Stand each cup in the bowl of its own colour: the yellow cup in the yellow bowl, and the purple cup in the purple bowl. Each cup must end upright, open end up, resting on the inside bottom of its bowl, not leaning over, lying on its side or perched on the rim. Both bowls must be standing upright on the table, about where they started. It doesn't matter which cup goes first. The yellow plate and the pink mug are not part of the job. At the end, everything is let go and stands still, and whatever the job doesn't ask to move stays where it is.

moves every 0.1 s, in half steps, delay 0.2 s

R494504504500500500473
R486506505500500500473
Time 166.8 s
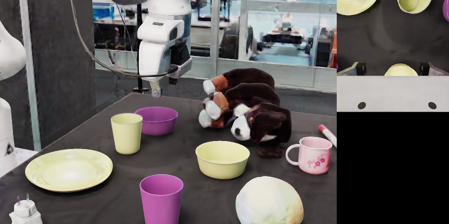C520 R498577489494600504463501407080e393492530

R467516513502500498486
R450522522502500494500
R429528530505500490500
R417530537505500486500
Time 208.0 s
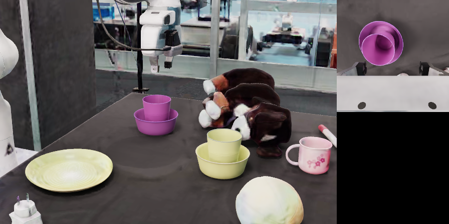C520 R495584555495599489464488407079e386492539

hold
hold
hold
hold
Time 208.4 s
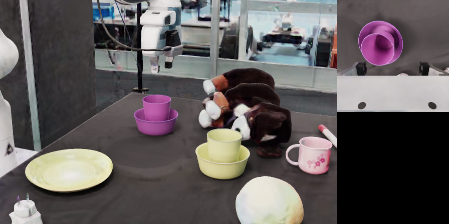C520 R495584555495599489464488407079e386492539

hold
hold
hold
hold
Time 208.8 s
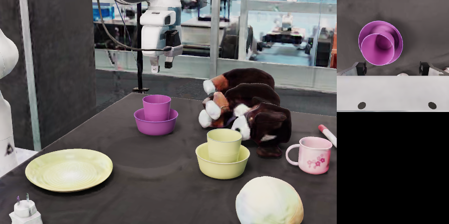C520 R495584555495599489464488407079e386492539

hold
hold
hold
hold
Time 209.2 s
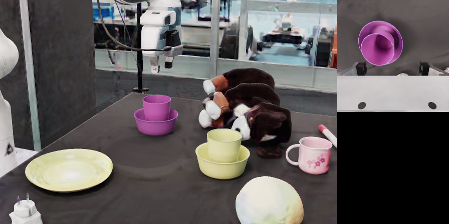C520 R495584555495599489464488407079e386492539

done
